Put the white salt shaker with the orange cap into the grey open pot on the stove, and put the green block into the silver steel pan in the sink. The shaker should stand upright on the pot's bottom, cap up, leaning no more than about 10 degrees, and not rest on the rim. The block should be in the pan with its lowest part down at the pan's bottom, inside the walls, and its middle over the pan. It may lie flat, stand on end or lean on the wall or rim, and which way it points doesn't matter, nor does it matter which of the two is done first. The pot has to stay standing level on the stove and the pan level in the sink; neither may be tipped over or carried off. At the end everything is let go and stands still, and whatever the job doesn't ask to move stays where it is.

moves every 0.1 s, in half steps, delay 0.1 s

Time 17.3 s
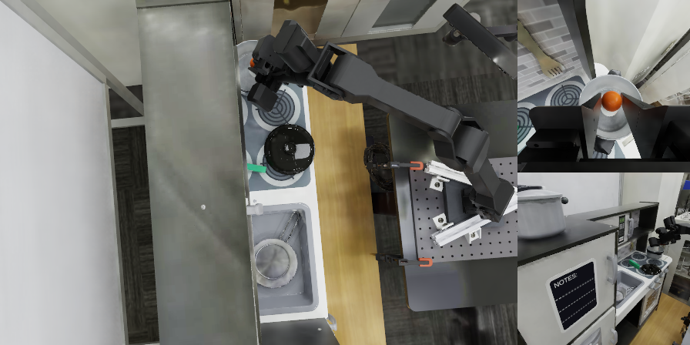C587 R494712326434568532544501590025

R481534508
R488526505
R494514503
R498512502
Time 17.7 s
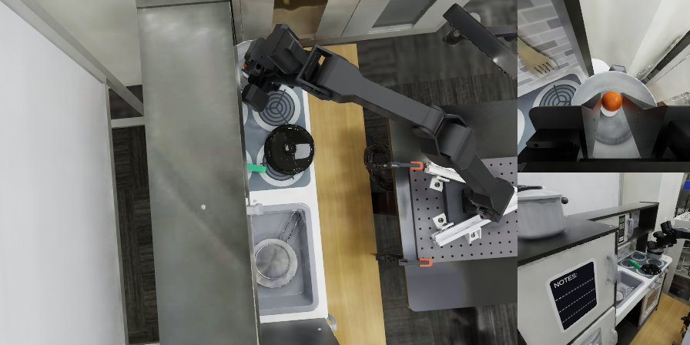C587 R491719327434568532544501590025

R500506498500500498516
R500504498500500498516
R500502500500500500516
hold
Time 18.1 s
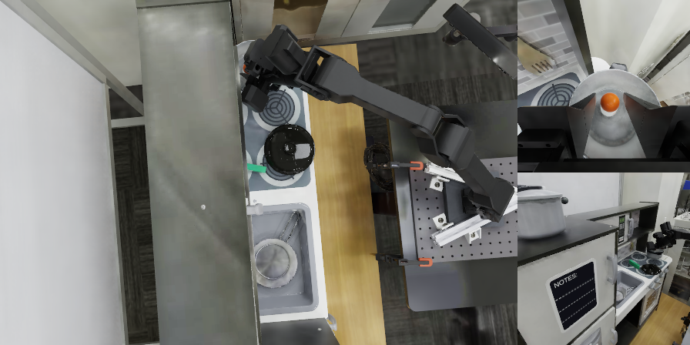C587 R491720327434569531544501590041

hold
hold
hold
R508490495
R515480492
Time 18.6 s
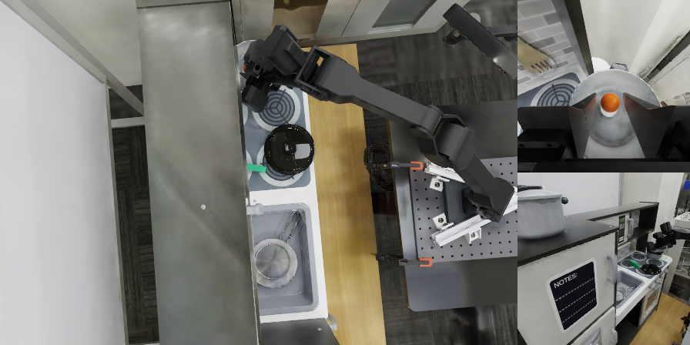C587 R491720327434569531544501590040

R524472481
R529464471
R532470442500498498500
R529478416502492498500
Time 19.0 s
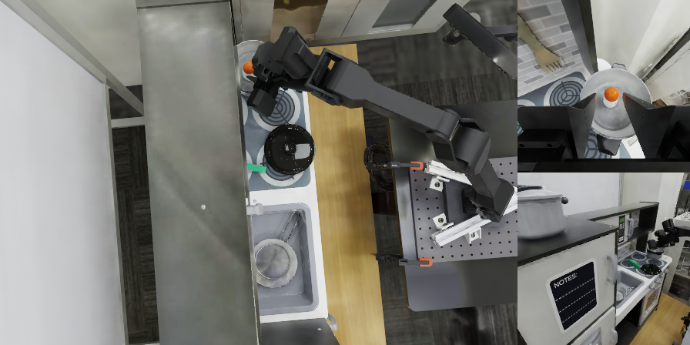C587 R496714322434569531544501590040

R529488394504486496500
R530496382504482496500
R523500375504480496500
R518506373504478496500
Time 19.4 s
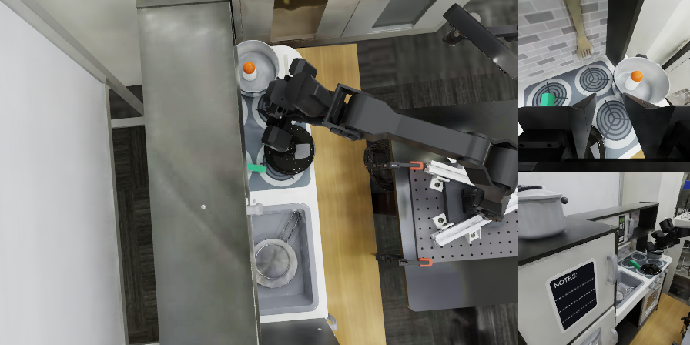C587 R501710301433570526535498594040

R511514374503478494505
R505520377504480496505
R495526396504484496505
R489532417504488496500
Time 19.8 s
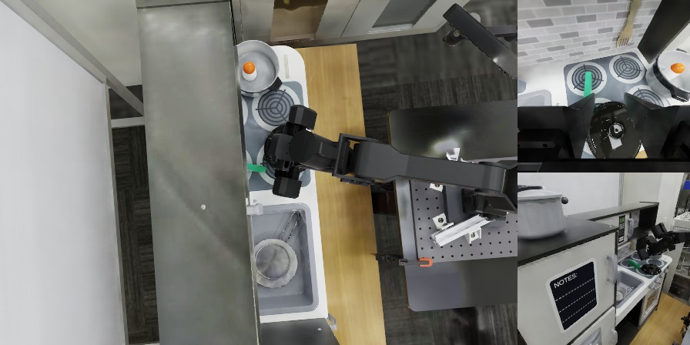C587 R503713276432571518520495598044

R485528451502494498500
R481528476
R489514495
R496504500
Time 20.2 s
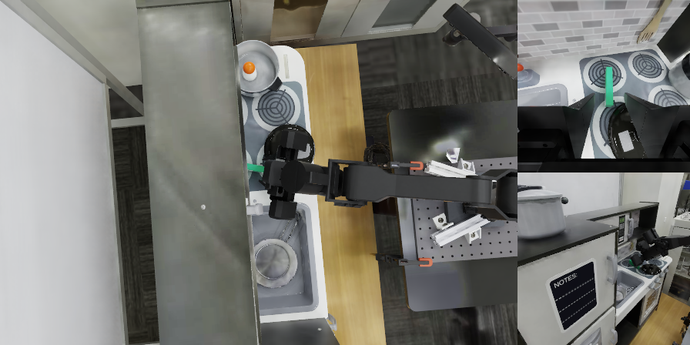C587 R500718267433572516516493598044

hold
hold
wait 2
R488514501
R475530507
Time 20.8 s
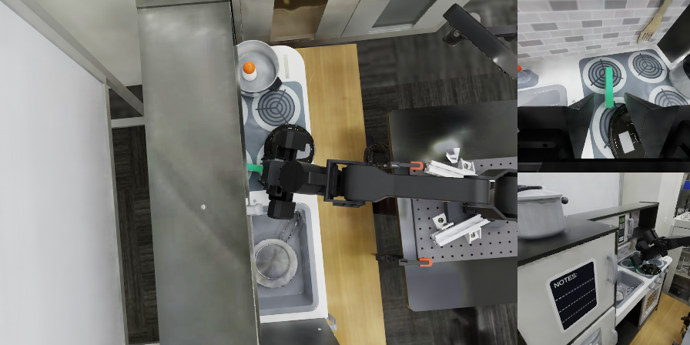C587 R499719267432572516517493598044

R463542512500504500500
R455546515
R463536512
R475526509
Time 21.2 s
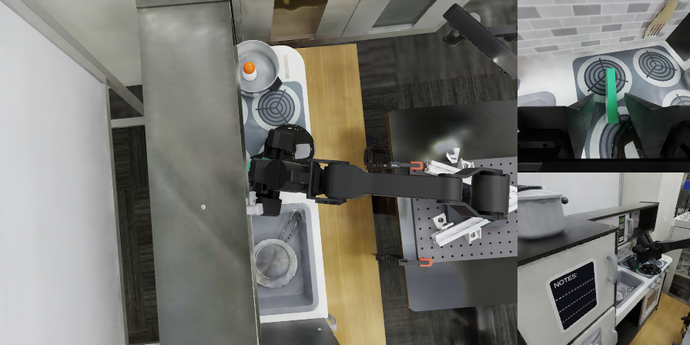C587 R492727269433572517518493598044

R485512506
R490510503
R494506501500500500460
R498500502500500500460
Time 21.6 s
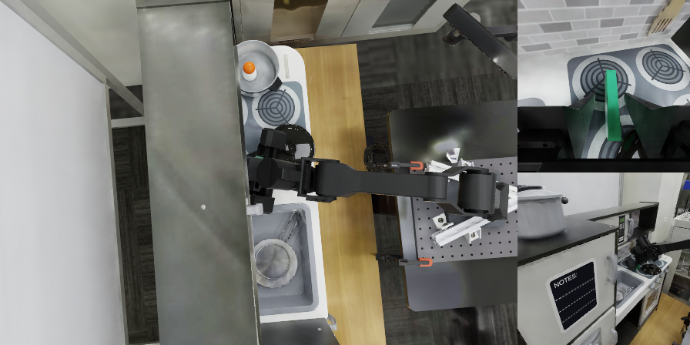C587 R489730270433572518519493598037

R500500502500500500470
R498498500500500500489
R500502500500500500489
R500500500500500500489
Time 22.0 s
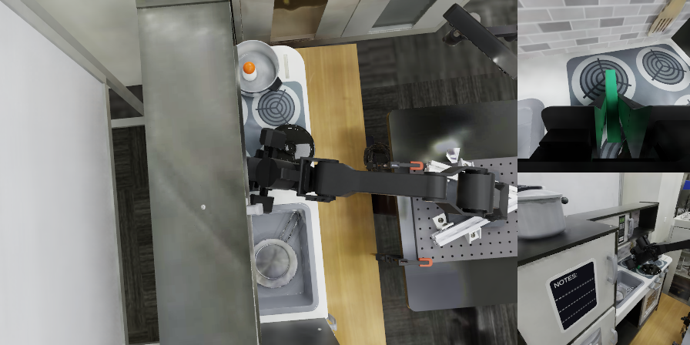C587 R489730270433572518519493598012

hold
hold
hold
hold
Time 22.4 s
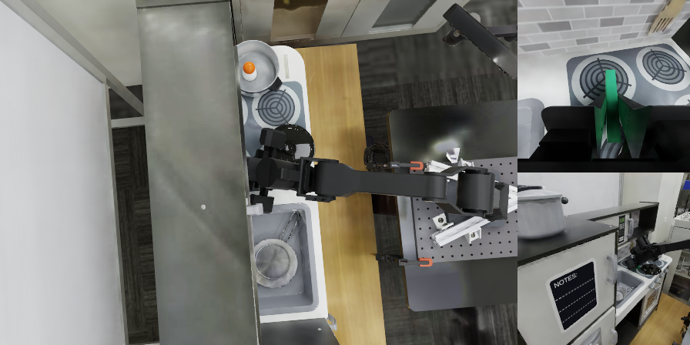C587 R489730270433572518519493598012

hold
R500486500
R502474500
R519466488500498500490
R536464478500496498490
R549472452498490498490
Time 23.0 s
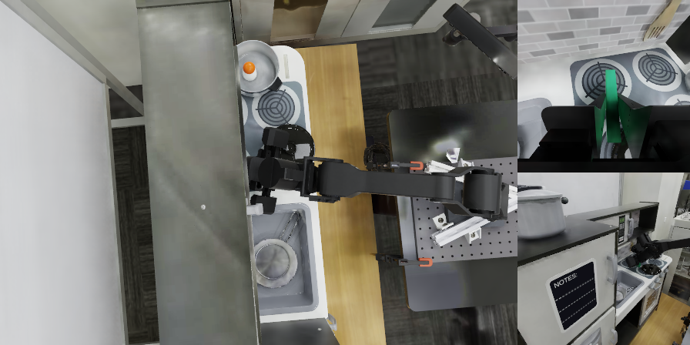C587 R492725269433572517518493598012

R555480436496488498490
R554490408494482501490
R550496390492476501490
R539506379491474495490
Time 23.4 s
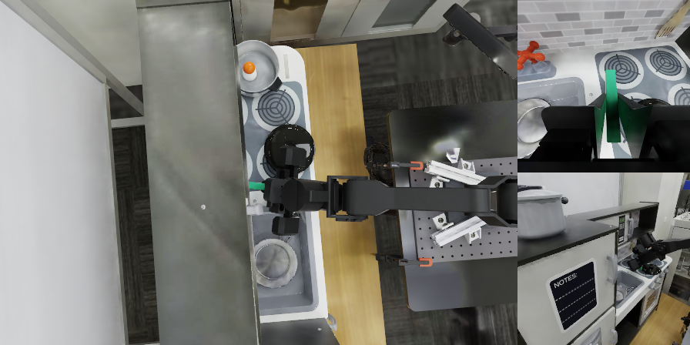C587 R502721254432573509508496600012

R529510376491474491490
R521514377490476485490
R515516378492478481490
R509510394494482485490
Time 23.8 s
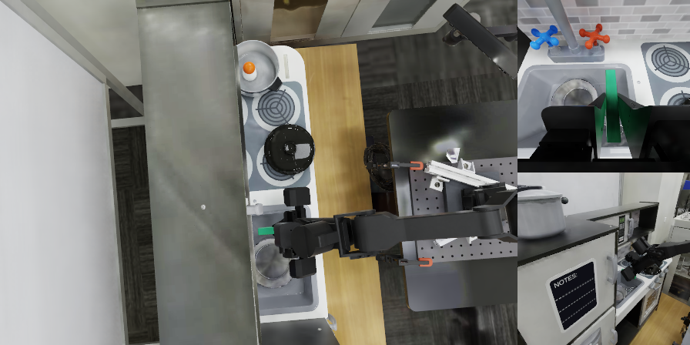C587 R507723229438578492491502600012

R506512411495486488490
R504510441495492494490
R503510457498496496490
R502508480
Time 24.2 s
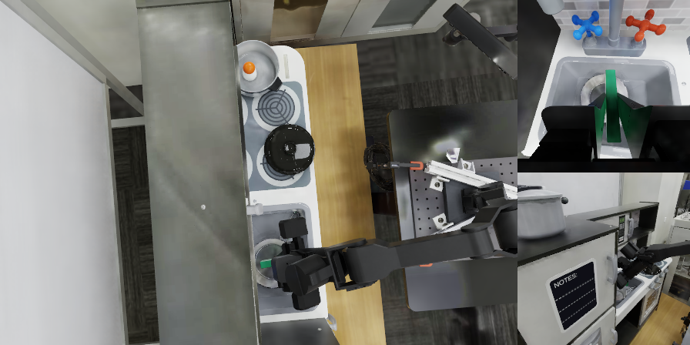C587 R508725213444582485482506598012

R499502494
hold
hold
hold
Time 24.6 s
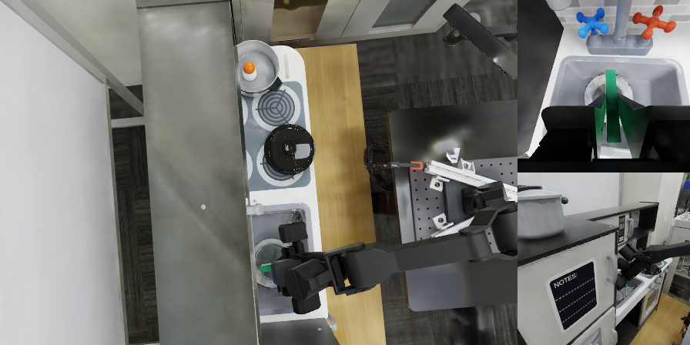C587 R509726212445582484482507598012

hold
R500514498
R498526498
R492546497
R488558497
R489562495
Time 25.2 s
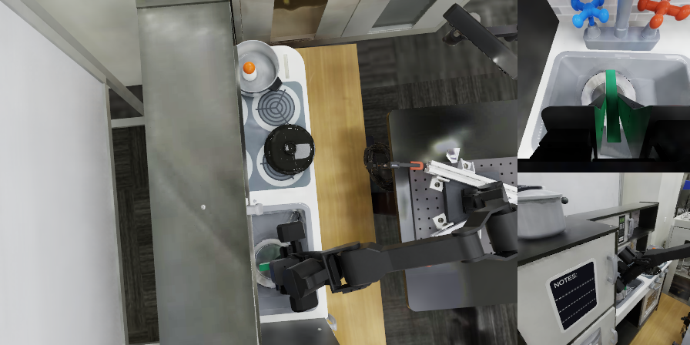C587 R508732211445582484482507598012

R491554495
R494540497
R496530498
R498518498
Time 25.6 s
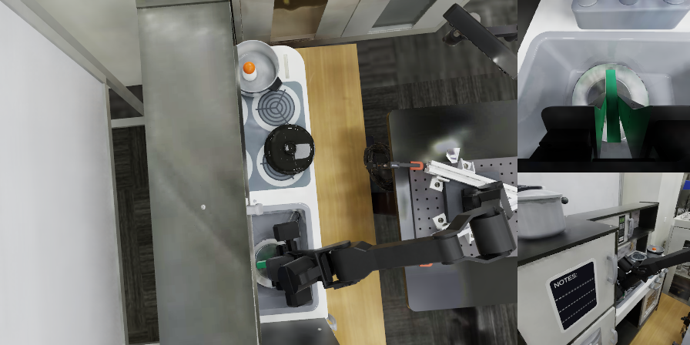C587 R506742211445582484482507598012

R500512500
R500506502500500500526
R500502500500498500526
R500502500500500500524
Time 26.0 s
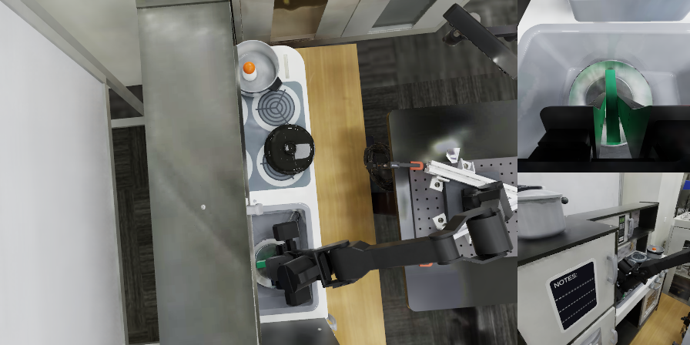C587 R506744211445582484482507598024

hold
hold
hold
hold
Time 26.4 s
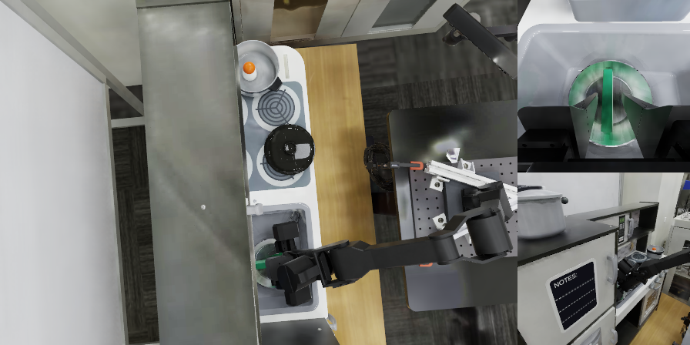C587 R506744211445582484482507598037

R506488501
R508476503
R517460504
R525448505
R539434510500500498509
